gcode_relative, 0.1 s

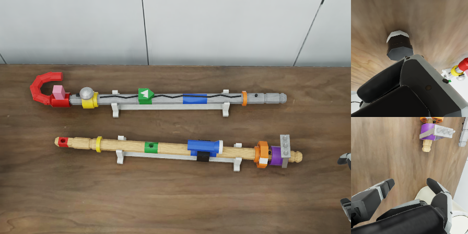R 396 -296 109, 38 2 -92, 92 5 38, 61, tips -11 115 183, -8 195 178, -16 123 109, -30 128 112, -51 130 118. L 421 374 69, 11 -70 -71, 98 -3 19, 53, tips 51 124 170, 47 197 164, 39 129 100, 54 130 101, 76 130 103. Camera 150 8 844, 46 0 -89, 1 -100 0

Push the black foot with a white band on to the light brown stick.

T1 G91 G1 X0.0 Y-0.3 Z1.0 A-0.1 B-0.2 C0.0 S57.7
T2 G91 G1 X-0.6 Y3.0 Z-0.4 A-0.8 B0.1 C-0.1 S60.0
